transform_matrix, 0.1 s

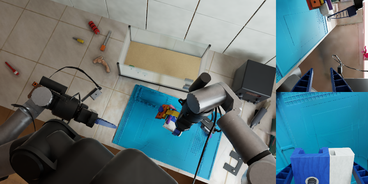R 337 -29 92, -22 2 -98, -97 -15 22, 85. L 154 163 145, 30 -88 -36, -4 -39 92, 28. Camera 127 12 1055, 21 17 -96, 64 -77 0
right matrix: 0.140 -0.965 -0.220 0.337 -0.989 -0.147 0.016 -0.029 -0.048 0.216 -0.975 0.092; gripper: 0.085
left matrix: 0.953 -0.038 0.302 0.154 0.264 -0.389 -0.882 0.163 0.151 0.920 -0.360 0.145; gripper: 0.028

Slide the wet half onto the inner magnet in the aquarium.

right matrix: -0.094 -0.967 -0.236 0.350 -0.995 0.085 0.049 -0.023 -0.027 0.239 -0.971 0.102; gripper: 0.044
left matrix: 0.953 -0.036 0.302 0.153 0.265 -0.388 -0.883 0.163 0.149 0.921 -0.360 0.145
